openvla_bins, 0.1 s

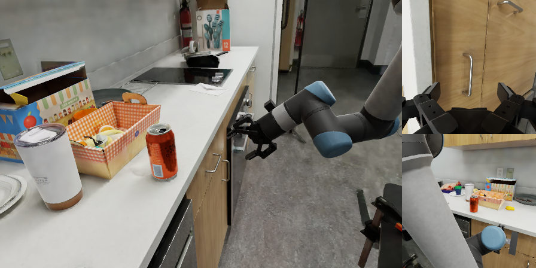R 118 41 825, -69 51 51, 67 71 21, 85. Camera 381, -5 -88 -47

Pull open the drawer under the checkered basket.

129 132 127 129 127 131 255
